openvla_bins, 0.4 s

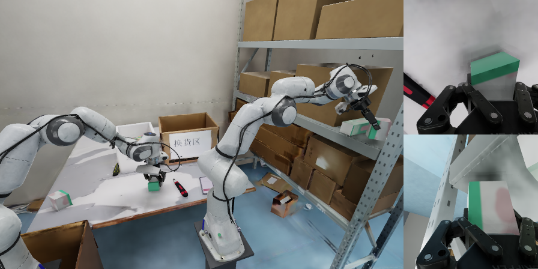R 856 -39 964, 54 84 -2, 50 -30 81, 71. L -284 308 1211, 0 91 41, -98 -8 19, 57. Camera 808, 0 -91 -41

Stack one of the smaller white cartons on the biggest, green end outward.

128 136 132 128 128 128 89 128 128 128 128 128 128 50
